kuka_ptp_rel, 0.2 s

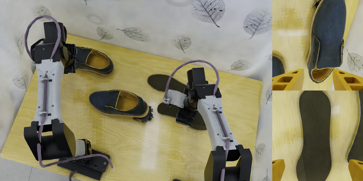R joints 22 102 74 -60 -7 -68, 296 -85 79, -2 13 -99, 100 2 -1, 79. L joints 26 88 80 -63 1 -80, 307 375 187, 30 13 -95, 91 25 32, 35. Camera 29 23 1051, 27 9 -96, 32 -95 0

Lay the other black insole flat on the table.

R: PTP_REL {A1 0.56, A2 1.38, A3 -3.35, A4 5.09, A5 0.03, A6 0.53}
R: GRIP(80.0)
L: GRIP(35.7)
